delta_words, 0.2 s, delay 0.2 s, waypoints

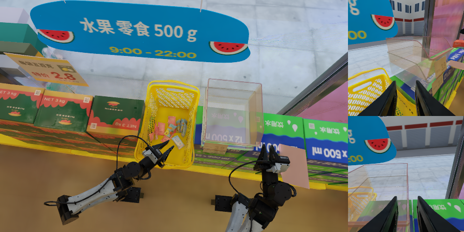R 362 878 189, 8 2 100, 99 6 -8, 29. L -31 940 216, 75 -5 66, 66 0 -75, 29. Camera 1408, -1 94 35, 100 1 0

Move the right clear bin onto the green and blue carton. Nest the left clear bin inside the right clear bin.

done
